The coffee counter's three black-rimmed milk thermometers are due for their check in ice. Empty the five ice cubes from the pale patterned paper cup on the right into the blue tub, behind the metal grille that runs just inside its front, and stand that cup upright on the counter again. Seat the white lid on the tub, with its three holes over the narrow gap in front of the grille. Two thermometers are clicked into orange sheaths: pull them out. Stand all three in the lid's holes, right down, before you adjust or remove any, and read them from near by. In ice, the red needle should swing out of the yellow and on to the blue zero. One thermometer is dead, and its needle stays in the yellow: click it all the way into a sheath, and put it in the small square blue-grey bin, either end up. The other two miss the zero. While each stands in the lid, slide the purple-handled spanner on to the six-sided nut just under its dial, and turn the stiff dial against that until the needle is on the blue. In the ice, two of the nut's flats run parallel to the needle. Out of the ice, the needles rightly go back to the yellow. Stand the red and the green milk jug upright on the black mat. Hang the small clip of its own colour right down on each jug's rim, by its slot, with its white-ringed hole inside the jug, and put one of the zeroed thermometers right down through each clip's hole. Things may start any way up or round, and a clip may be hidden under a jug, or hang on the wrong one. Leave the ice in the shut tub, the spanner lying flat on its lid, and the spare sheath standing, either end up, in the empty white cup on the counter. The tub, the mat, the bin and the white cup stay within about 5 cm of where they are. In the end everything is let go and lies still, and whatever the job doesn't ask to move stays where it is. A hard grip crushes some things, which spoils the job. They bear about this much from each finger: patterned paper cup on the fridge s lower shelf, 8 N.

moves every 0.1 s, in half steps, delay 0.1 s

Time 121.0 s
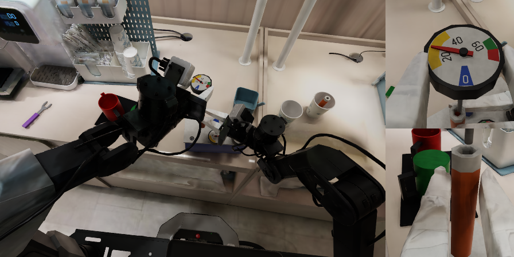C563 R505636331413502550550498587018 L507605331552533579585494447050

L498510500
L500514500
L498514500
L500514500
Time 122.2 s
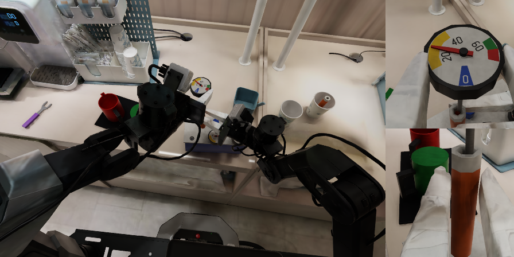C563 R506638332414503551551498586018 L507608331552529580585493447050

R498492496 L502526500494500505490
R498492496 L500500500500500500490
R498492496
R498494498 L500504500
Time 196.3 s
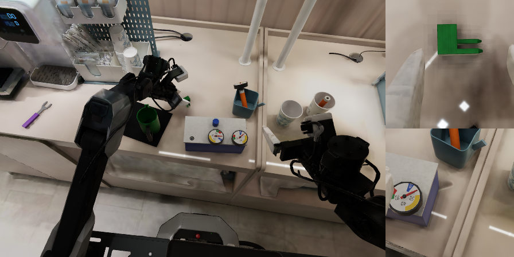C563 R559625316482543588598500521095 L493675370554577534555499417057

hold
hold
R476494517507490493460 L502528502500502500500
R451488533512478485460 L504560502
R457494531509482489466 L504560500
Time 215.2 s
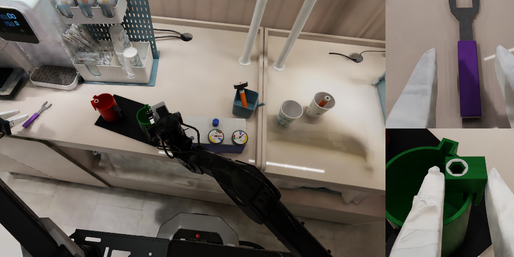C563 R467664349451533581585501552026 L346676353539554574589498455040

R500502500500500498521 L504516502
R500500500500500498517 L506520503
L508516503
L508514503
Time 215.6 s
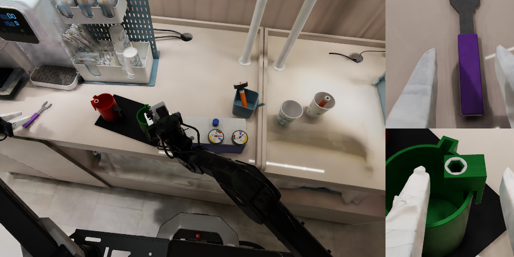C563 R467664349451533581585500552046 L346680352539554574589499454040

L511510505
L511506507
L507502507
L505498506
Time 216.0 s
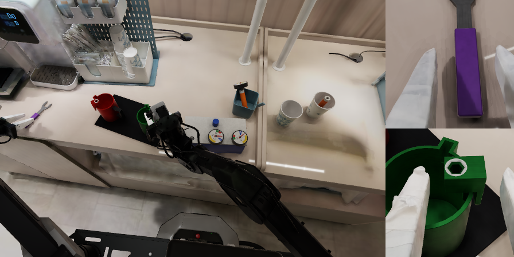C563 R467664349451533581585500552046 L347682353539554574589498454040

L502496504
L504498504
L504498504
L502496504
L502496504
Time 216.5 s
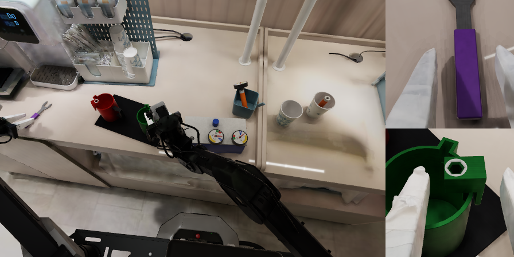C563 R467664349451533581585500552046 L347682353539554574589498454040

hold
hold
L507516507
L514534515
R512480481 L518536516
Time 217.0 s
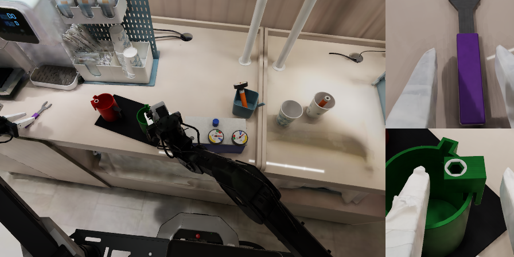C563 R467664349451533581585500552046 L348684355538554575589500454040

R522460459 L518526516
R519458468 L509518511
R514446476501498506500 L504512504498502498460
R522442484496500504500 L500510500498502498460
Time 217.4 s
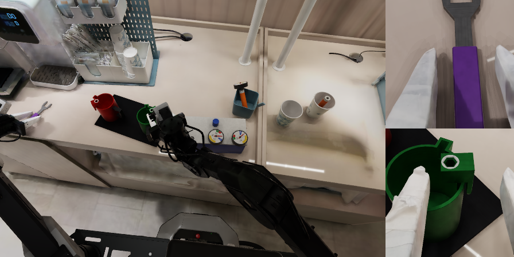C563 R471656344451533581586500552046 L350686357540554574589499454025

R525450485494500503500 L498510498500500500475
R535446492491500509494 L500508498500500500484
R552450498485500514494 L500508496498500498484
R563458505483502514500 L500506498498500498484
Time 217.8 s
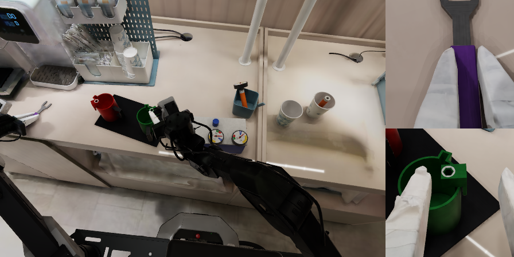C563 R477647342448536578585508552041 L350686357540554574588499453017

R565458507483502514500 L500508498
R565460503483500514500 L500508498
R569460503484502516500 L500506498
R545476503491502509500 L500506498
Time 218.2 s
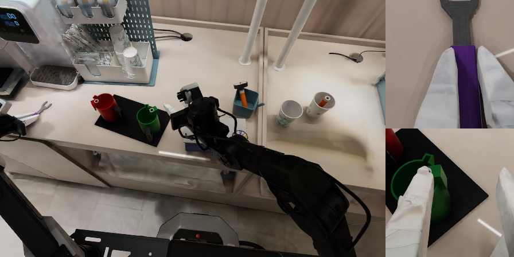C563 R489638343445539574583524550041 L350686358540554574588499453017

R557468502485502512500 L504466500
R576458498476500519500 L508428499500500498490
R587446505478502520500 L522420502501498494490
R580440512486504520500 L529422507505498493490
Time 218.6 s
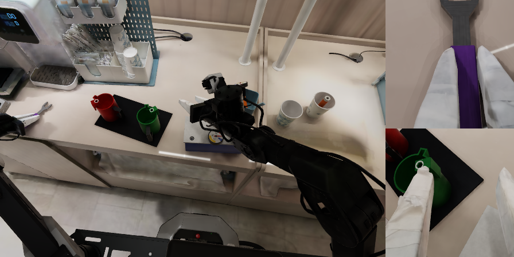C563 R502631343440542569580539546040 L351681356541555573589494455017

R567454505486502516500 L541436504505500489490
R540476502489500509500 L528460503503500494490
R540474502489502509500 L538464502501498490490
R553466502485502514500 L553454502500498484490
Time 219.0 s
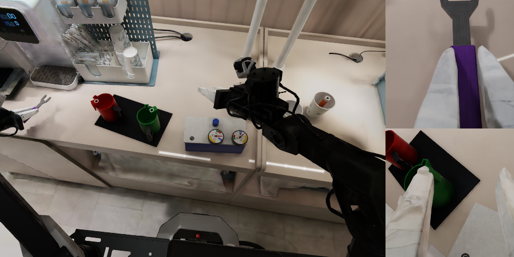C563 R512624343437543565576550541040 L357675356543552574589487457017

R567458505484502516500 L567442503502500484490
R545464505493502511500 L543454503503500492490
R543468505491502511500 L544456501503500490490
R548468499485500514500 L556452500502498484490
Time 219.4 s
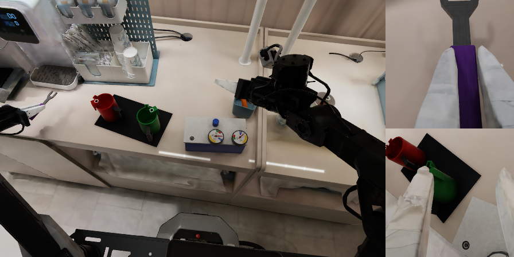C563 R521618343433543561571560537040 L367668357547547575588477459017

R567460505483502514500 L572448498502498482490
R547468505491502511500 L553454502505500489490
R543466505491502511500 L550456501503500490490
R548468501485500514500 L558454498500498482490
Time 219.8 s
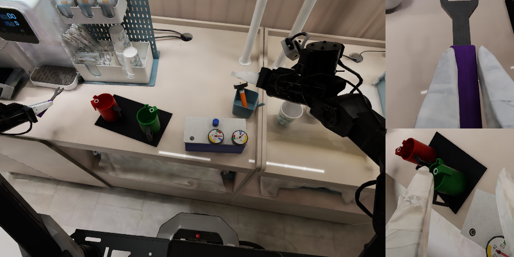C563 R531612344430543558567568531040 L377663357550543575586468461017

R565460507484502516500 L570450496502498482490
R547474509489504509500 L550456501505500491490
R543474507491504509500 L550460499505500489490
R547470503485500514500 L560458500502498482490
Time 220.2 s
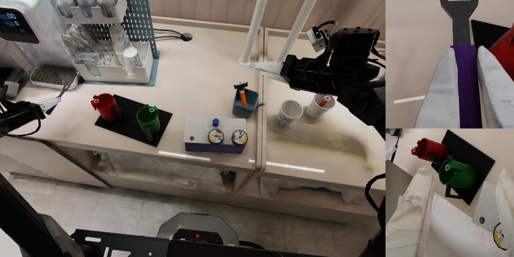C563 R540605344426542553560577523040 L388657356552536577582455465017

R563462507484502516500 L572454498502498482490
R543476507491502509500 L576450498502498484490
R515492506 L574450496502498482490
L574452496502498482490
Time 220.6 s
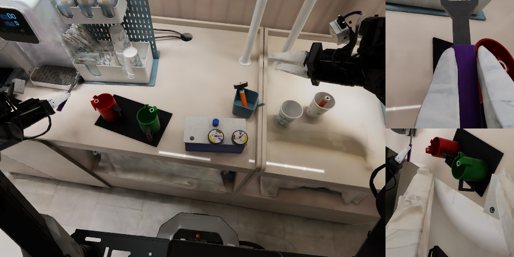C563 R549600345424540552555582517040 L401650356555529579575442469017

R496502500 L548466497505500491490
L550466497505502489490
L558462498500498482490
L576454496502498482490
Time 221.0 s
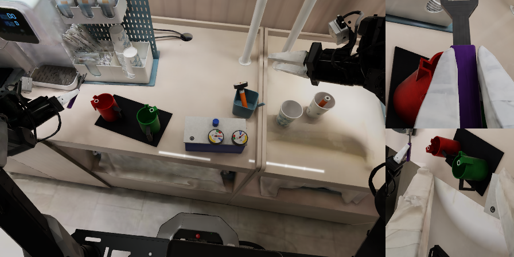C563 R549601345424540551555582517040 L411645356555524580569433472017

L554462496505500489490
L552466494505500489490
L560464498502496482490
L580456495502500480490
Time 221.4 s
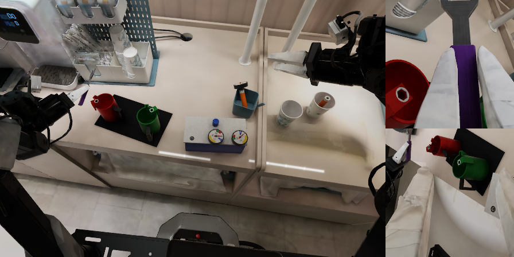C563 R549601345424540551555582517040 L421641356555518582562425475017

L556464494505502487490
L552464494505500487490
L560464496502496482490
L580458493504500479490
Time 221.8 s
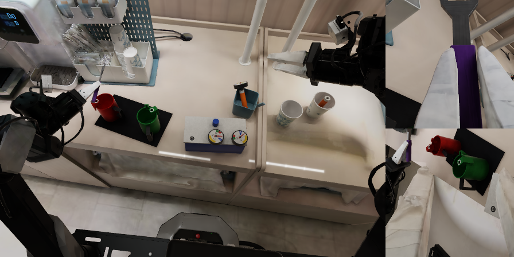C563 R549601345424540551555582517040 L432636356554512584552418478017

L556466494505502487490
L554468494503502488490
L562462495502496480490
L582456491504500477490
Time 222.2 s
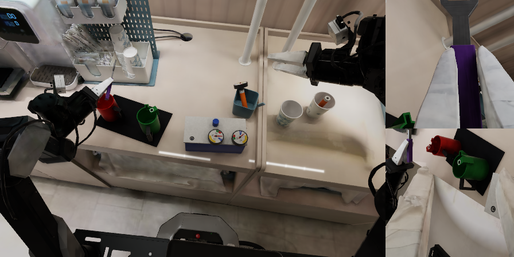C563 R549601345424540551555582517040 L441633356553507585544413480017

L557466490505502487490
L553466492505500487490
L560462496502496480490
L582456491504502477490
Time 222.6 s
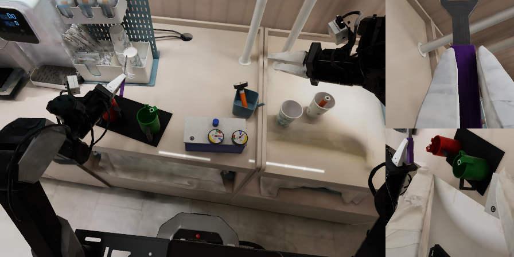C563 R549601345424540551555582517040 L454628356550500587532407482017

L557464492504502485490
L556466494504500483490
L564464495504496477490
L584462491503500475490
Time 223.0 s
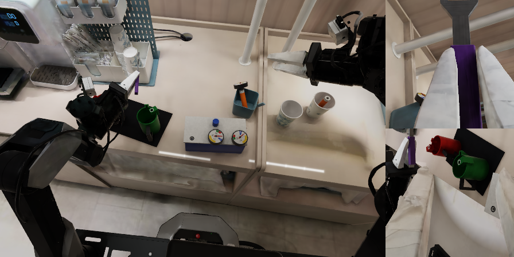C563 R549601345424540551555582517040 L465624356546494588520404483017

L558474494502504486490
L556476494502502486490
L562474497502496478490
L586470491501500476490
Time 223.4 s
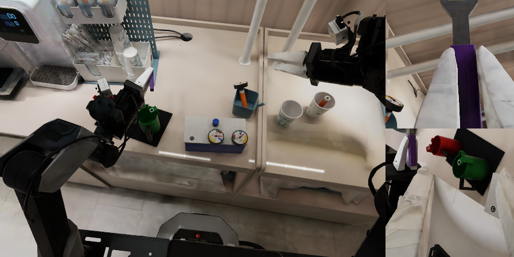C563 R549601345424540551555582517040 L476621355543489590508402484017

L559476492502502484490
L556474494502502484490
L560472498502496478490
L582470491501498476490
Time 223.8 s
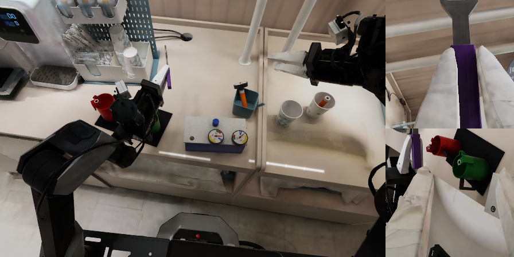C563 R549601345424540551555582517040 L487618355538484591496401484017

L559478492500502484490
L558476494502502484490
L560472498501496476490
L582474491501500474490
